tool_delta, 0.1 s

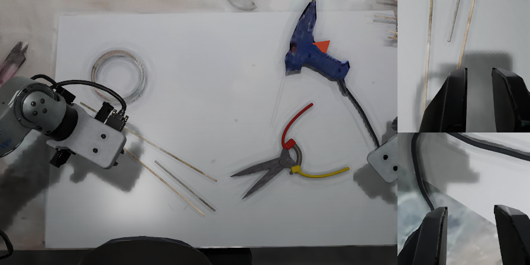R 371 754 105, 12 99 10, -63 0 77, 26. L -73 749 63, 55 77 -33, -49 -1 -87, 14. Camera 846, 7 99 13, 100 -7 0

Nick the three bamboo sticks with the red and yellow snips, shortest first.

R497498498501499501501 L500500500500500500501
